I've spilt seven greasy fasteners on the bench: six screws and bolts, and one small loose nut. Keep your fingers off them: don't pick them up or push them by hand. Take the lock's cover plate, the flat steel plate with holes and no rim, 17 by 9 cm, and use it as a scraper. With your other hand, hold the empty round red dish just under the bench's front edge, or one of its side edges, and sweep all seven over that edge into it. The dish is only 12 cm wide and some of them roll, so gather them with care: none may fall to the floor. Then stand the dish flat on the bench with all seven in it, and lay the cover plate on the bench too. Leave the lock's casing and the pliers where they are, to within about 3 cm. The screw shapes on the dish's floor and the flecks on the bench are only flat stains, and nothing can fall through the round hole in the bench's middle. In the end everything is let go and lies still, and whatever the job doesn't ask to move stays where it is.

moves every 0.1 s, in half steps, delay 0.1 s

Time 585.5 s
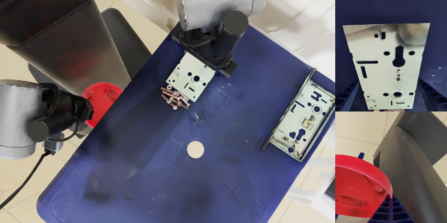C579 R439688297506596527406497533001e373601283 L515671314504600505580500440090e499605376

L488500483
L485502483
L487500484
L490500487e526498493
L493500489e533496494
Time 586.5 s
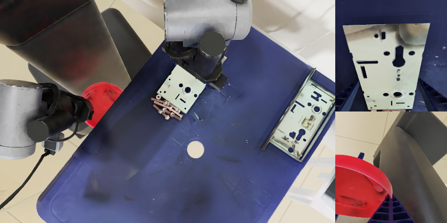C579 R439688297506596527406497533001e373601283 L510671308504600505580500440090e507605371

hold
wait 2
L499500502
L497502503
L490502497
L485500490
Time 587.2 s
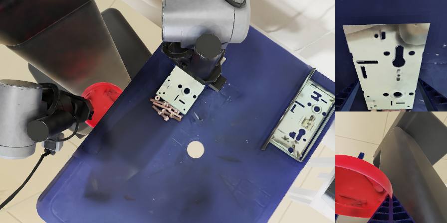C579 R439688297506596527406497533001e373601283 L509671307504600505580500440090e509605370

L479500478e513502477
L477500468e518504468
L475500464
L472500465
L474500466
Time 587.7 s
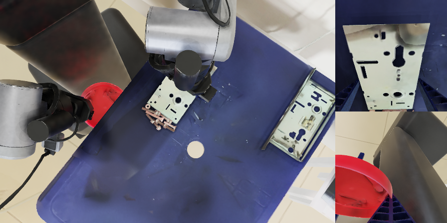C579 R439688297506596527406497533001e373601283 L503671301504600505580500440090e510606363

L474500466e514502460
L474500466e521498458
L478500464
L481496472
L488492483
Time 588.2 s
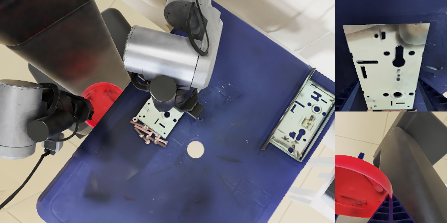C579 R439688297506596527406497533001e373601283 L497671292503600505580500440090e512607353

L507484488498510499490e543486476
L519476487500520500490e565478473
L531474474500532497490
L526478465500538497490
L529488461500538497490
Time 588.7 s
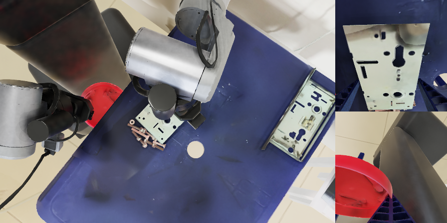C579 R439688297506596527406497533001e373601283 L500667288504600504568500427090e520604346

L527496460500536497490e553466450
L527498457500536497490e556460447
L531496456501538496490
L527496457500538497490
L526496459500538497490
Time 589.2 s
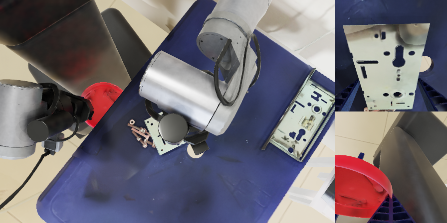C579 R439688297506596527406497533001e373601283 L506665277507600502538499408090e531596335

L524498460501538498490e528462456
L524498458501536498490e527460455
L524498455499536494490
L512500456500538497490
L507500457501538498490
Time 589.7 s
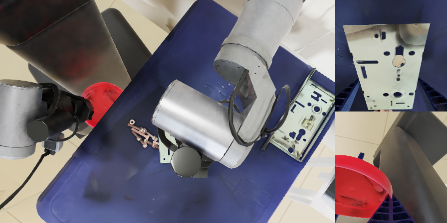C579 R439688297506596527406497533001e373601283 L511665266509600500503499400090e535589324

L510500456500536497490
L508500455498536499490
L508500455498538499490
L507500457500536497490
L506502464500530497490
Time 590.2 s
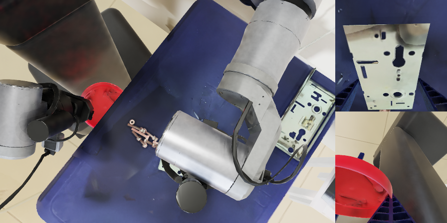C579 R439688297506596527406497533001e373601283 L513665255510599496468499405090e534584316

L503502474500522500490
L501504480500518500490
L498504480498518499490
L497504485498516499490
L497504487500514500490
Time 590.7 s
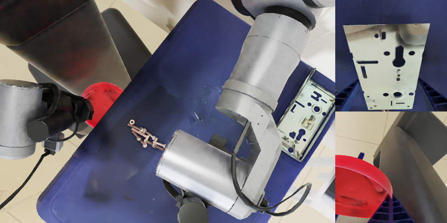C579 R439688297506596527406497533001e373601283 L513666249510599494450499413090e532582311

L499504489500512500490
L499504489500510500490
L496504489500512500490
L496504489500510500490
L499502494
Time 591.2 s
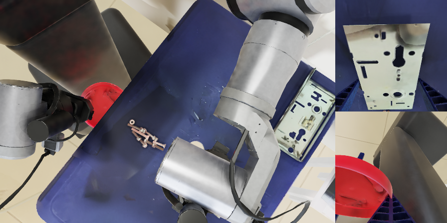C579 R439688297506596527406497533001e373601283 L513667246509599493441499419090e530581309

hold
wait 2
L497504500
L496510502
L490516510
L485518516
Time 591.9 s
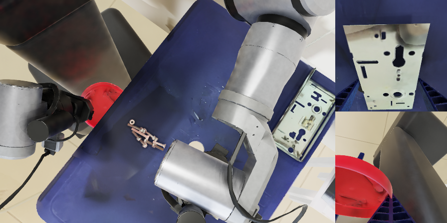C579 R439688297506596527406497533001e373601283 L512668246509599492440499420090e530582309

L472512521
L464506525
L462502528
L463502529
L463500529
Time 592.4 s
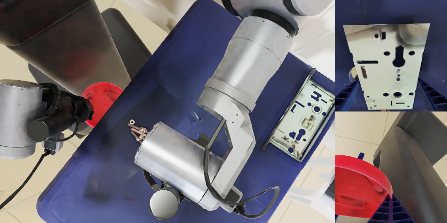C579 R439688297506596527406497533001e373601283 L505670252509599492440499420090e529585311

L462502531
L462502531
L462500531
L462500528
L463500527
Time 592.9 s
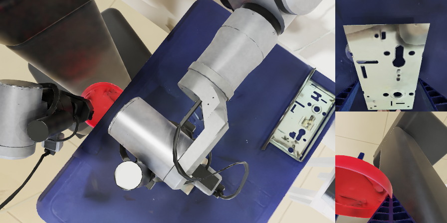C579 R439688297506596527406497533001e373601283 L496670259509599492440499420090e528587314

L476502517
L480502515
L480500515
L481500513
L486500511
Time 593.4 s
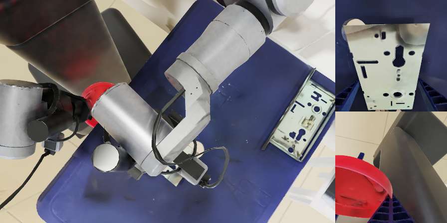C579 R439688297506596527406497533001e373601283 L490670263509599493440499420090e527589315

L486500511
L487502510e502494494
L489500507e503492493
L492498507
L491500508
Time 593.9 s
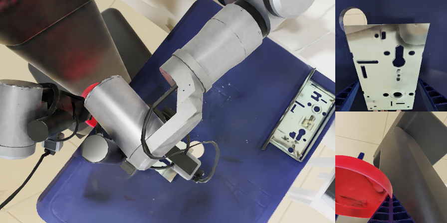C579 R439688297506596527406497533001e373601283 L488670265509599493440499420090e527589315

L492500507
L489500507
L489500507
L493500505
Le502494494
